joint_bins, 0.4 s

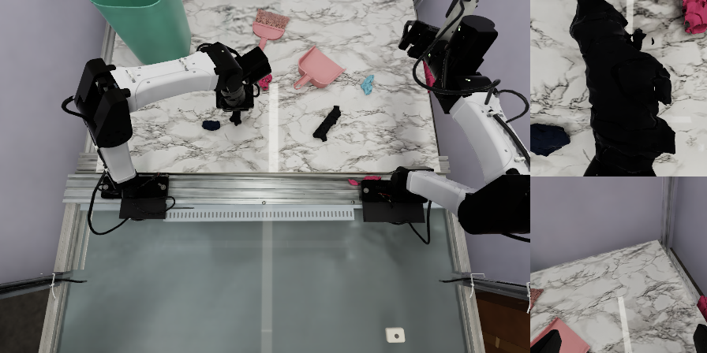R joints 2 62 45 -4 3 14, 374 -402 252, 93 -2 -36, -11 -97 -22, 94. L joints -57 112 90 -61 -9 -58, 244 86 89, 20 0 -98, 3 -100 1, 24. Camera -150 2 812, 23 0 -97, 1 -100 1

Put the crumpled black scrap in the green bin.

128 128 128 128 128 128 255 147 106 157 100 136 189 54
